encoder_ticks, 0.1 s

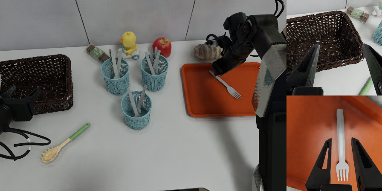R joints 1 145 -137 76 4 -27, 456 -316 39, 16 7 -99, 46 -89 1, 26. L joints -9 77 -49 0 0 0, 329 274 207, 89 -16 -43, -17 -98 0, 59. Camera 30 -2 661, 49 -4 -87, -8 -100 0
2060,3702,493,2911,2099,1745,26,1940,2926,1496,2050,2050,2049,59

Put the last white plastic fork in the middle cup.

2057,3707,530,2881,2102,1720,26,1940,2926,1496,2050,2050,2049,60
